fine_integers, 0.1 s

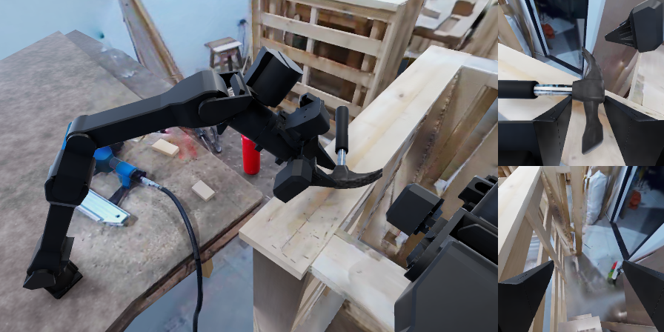R 334 -389 314, 79 -26 -56, -31 -95 1, 86. L 353 -179 310, 26 -80 -53, -95 -32 2, 34. Camera 3 -232 651, 60 37 -71, 52 -85 0
33404,-38933,31399,26159,-4105,13878,8595,35272,-17894,30988,19080,-13539,10366,3425

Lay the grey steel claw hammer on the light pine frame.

33409,-38936,31389,26169,-4096,13857,8595,35519,-18552,29385,19238,-13670,10177,2707
